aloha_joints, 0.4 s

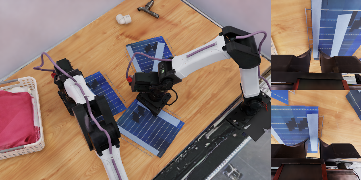R joints 50 108 71 -41 9 35, 232 -37 19, 24 6 -97, 23 -97 0, 39. L joints -16 125 97 -47 -2 -5, 427 188 18, 24 -4 -97, -18 -98 0, 29. Camera -190 460 1186, 39 -36 -85, -68 -74 0
[-0.280, 2.184, 1.686, -0.821, -0.028, -0.089, 0.32, 0.865, 1.892, 1.239, -0.716, 0.159, 0.619, 0.44]

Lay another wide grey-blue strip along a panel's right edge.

[-0.284, 2.097, 1.675, -0.832, -0.029, -0.093, 0.32, 0.799, 1.767, 1.271, -0.795, 0.171, 0.673, 0.57]
